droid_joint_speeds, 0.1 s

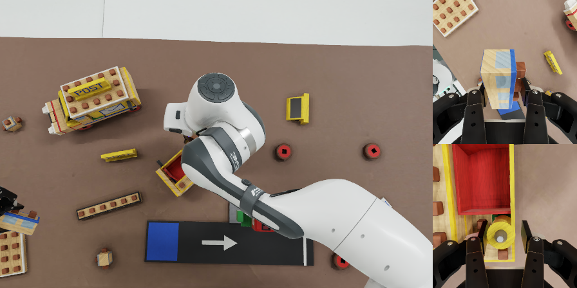R joints 11 48 35 -72 -12 113 -88, 570 62 61, -18 18 -97, 76 65 -2, 44. L joints -16 -32 10 -132 6 101 -72, 391 410 292, 0 1 -100, 92 -40 0, 44. Camera 450 10 878, 15 -2 -99, 0 -100 2

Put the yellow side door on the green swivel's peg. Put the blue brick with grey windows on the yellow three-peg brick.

[0.00, 0.00, 0.00, 0.00, 0.00, 0.00, 0.00, 0.49, 0.00, 0.00, 0.00, 0.00, 0.00, 0.00, 0.00, 0.96]
